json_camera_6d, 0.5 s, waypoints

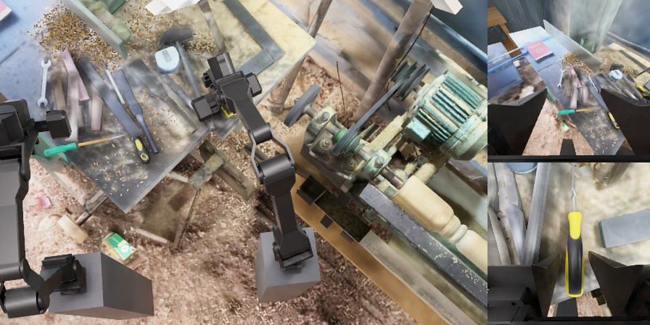R -56 -175 1673, -16 -5 99, 89 -44 12, 44. L -482 -111 1383, -9 -56 82, 99 -14 2, 86. Camera 1584, 0 -27 -96
{"right": {"position": [-0.056, -0.175, 1.673], "rotation": [-0.429, -0.896, -0.112, 0.889, -0.441, 0.123], "gripper": 0.044}, "left": {"position": [-0.482, -0.111, 1.383], "rotation": [-0.104, -0.817, -0.567, 0.990, -0.138, 0.018], "gripper": 0.086}}

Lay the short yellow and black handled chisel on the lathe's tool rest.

{"right": {"position": [-0.056, -0.175, 1.675], "rotation": [-0.429, -0.896, -0.110, 0.889, -0.441, 0.123], "gripper": 0.042}, "left": {"position": [-0.483, -0.111, 1.383], "rotation": [-0.104, -0.817, -0.567, 0.990, -0.139, 0.018], "gripper": 0.086}}
